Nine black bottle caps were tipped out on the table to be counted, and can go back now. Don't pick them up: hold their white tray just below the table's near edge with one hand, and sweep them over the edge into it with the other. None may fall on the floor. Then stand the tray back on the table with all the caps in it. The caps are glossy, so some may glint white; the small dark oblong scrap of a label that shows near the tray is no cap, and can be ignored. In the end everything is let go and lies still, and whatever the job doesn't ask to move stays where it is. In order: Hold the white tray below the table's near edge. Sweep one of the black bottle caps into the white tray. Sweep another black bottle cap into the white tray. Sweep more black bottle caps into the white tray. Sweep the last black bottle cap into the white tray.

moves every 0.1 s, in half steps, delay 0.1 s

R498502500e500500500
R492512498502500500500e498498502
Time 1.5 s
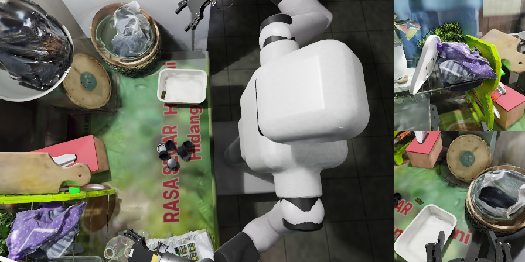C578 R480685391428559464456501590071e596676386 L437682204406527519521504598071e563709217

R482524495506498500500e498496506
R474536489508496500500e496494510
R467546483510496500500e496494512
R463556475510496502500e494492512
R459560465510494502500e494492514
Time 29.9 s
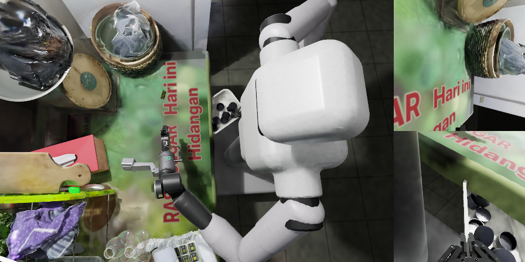C578 R541771324423549459445481581003e596670391 L464723305488553584493415552000e531695196

R521504523502526498498
R521502523500526498498
R519502527500528500498
R521504523502524498498
R521502523502524498498
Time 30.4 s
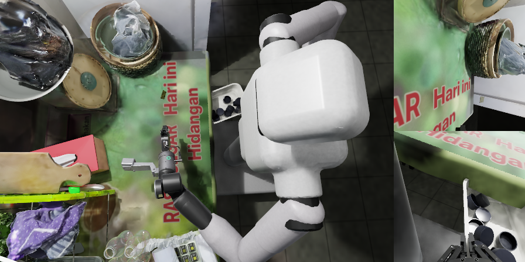C578 R545771330415549478466481592003e603670383 L464723305488553584493415552000e531695196

R521500527500528500498
R521502523500526498498
R521494523502528498498
R521484527502532500498
R519442515500520498498
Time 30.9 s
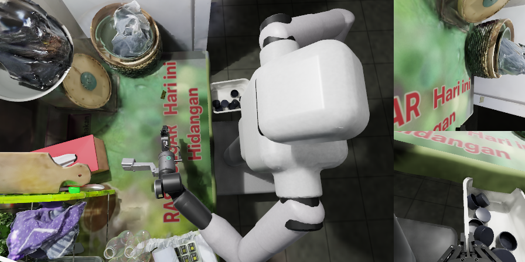C578 R549770336413549500489481598003e608668377 L464723305488553584493415552000e531695196

R512402504
R508380502
R508382502
R508384500
R508384500e470432561
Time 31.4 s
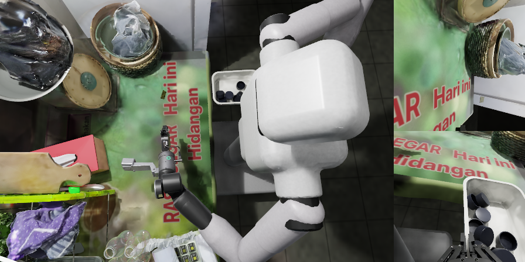C578 R550745337413549505495481598003e610651382 L464723305488553584493415552000e531695196

R508404500e453466570
R504422492
R502460494
R504488496
hold
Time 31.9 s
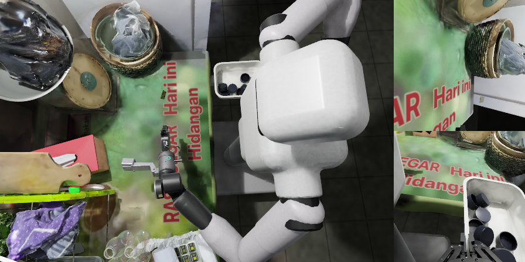C578 R551726337413549505495481598003e602644394 L464723305488553584493415552000e531695196

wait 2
R488508502504500502498e500508498
R450526506508502504498e502532494
R396548510512506506498e502562486
R343554513514510508498e499590480
R312548509510512508498e489610476
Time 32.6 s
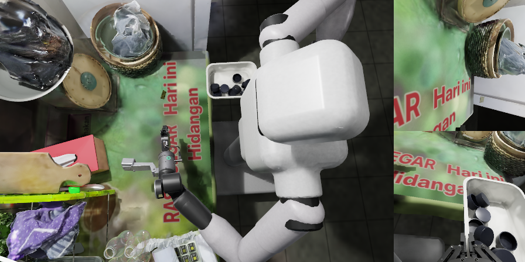C578 R539735338414549511497474597003e602652392 L464723305488553584493415552000e531695196

R298532501500512508498e477616473
R302512491492510506498e465612473
R322492484488506506498e459600475
R359480479486502506498e461578479
R411480483490500504498e473548485
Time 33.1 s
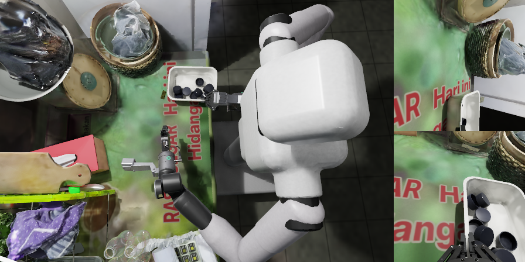C578 R496742336415550515504477597003e596676386 L464723305488553584493415552000e531695196

R458484493496500504498e488520494
R486492500
R496498500
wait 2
R498502500
R498504500
R500506502
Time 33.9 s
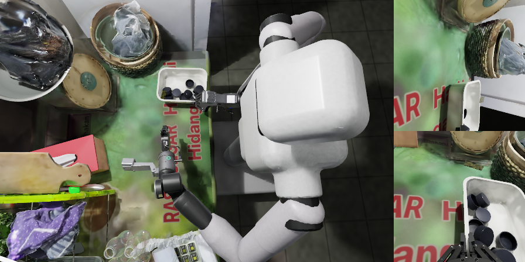C578 R488741335414549513504480598003e593681385 L464723305488553584493415552000e531695196

R500506502
R500508500
R500506500
R500506500
R500506500
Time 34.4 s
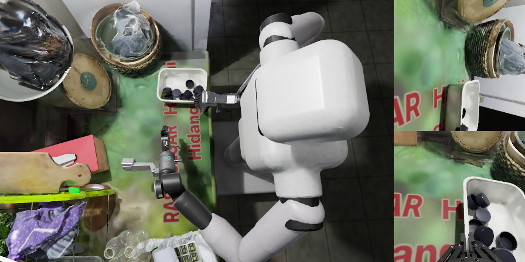C578 R488742335414549514504480598003e593682384 L464723305488553584493415552000e531695196

R500508500
R500508500
R500508500
R500506500
R500504498
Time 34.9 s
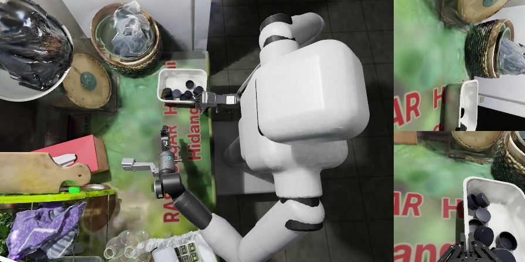C578 R488743335414549514504480598003e593682384 L464723305488553584493415552000e531695196

hold
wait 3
R500500500498500500526 L500500500500500500518
R500500500498500500526 L500500500500500500518
R500502500500500500520 L500500500500500500514
hold
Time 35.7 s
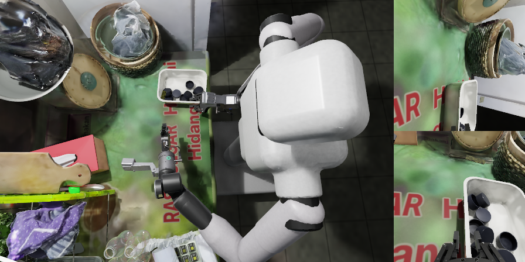C578 R488744335414549513504481598026e593682384 L464723305488553584493415552016e531695196

hold
hold
hold
R508474502500500500505 L508472498508500500518
R516448503500500500505 L518444495516500501518
R544432502498498514527 L520432491518500501529
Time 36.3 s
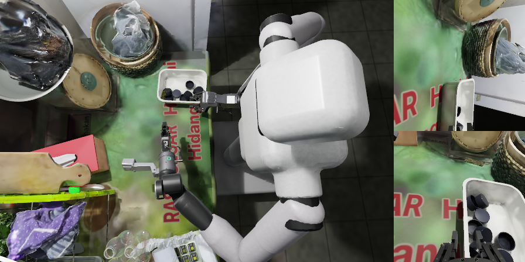C578 R489741335414549513504481598030e594680385 L465720305488550586492413549027e532695196

R570430502493496528524 L520434491518500501520
R578454501493494524530 L520434493518500503530e530502489
R568470500497494518517 L522434491518500503520e532502491
R538486499500496508510e516468503 L514460494512500500512
R518502499e514482494 L504488496
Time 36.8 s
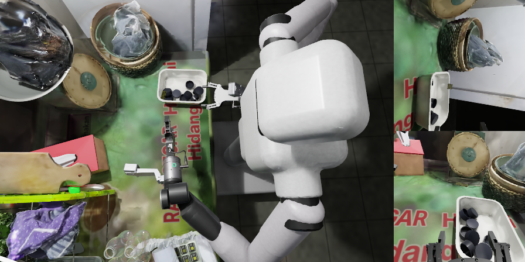C578 R501726335405530509505486599069e596668392 L470704303488535593493406535068e538694192

R504502502
hold
hold
hold
hold
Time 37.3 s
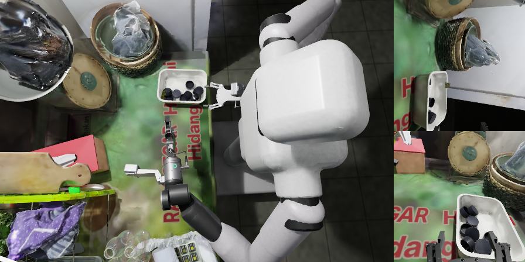C578 R503726336405531509504486599070e598666392 L470703303488534593494406534069e539694191

hold
hold
hold
hold
hold
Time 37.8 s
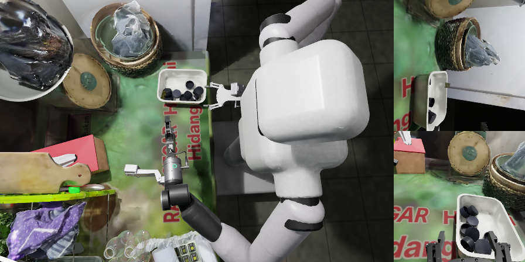C578 R503726336405531509504486599070e598666392 L470703303488534593493406534069e539694191

hold
hold
hold
hold
hold
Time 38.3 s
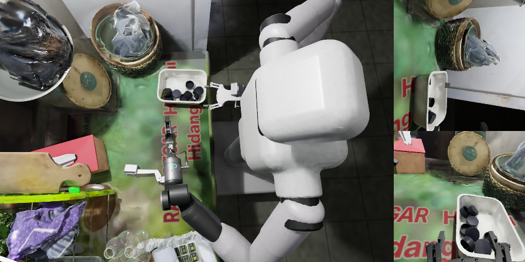C578 R503726336405531509504486599070e598666392 L470703303488534593493406534069e539694191

done
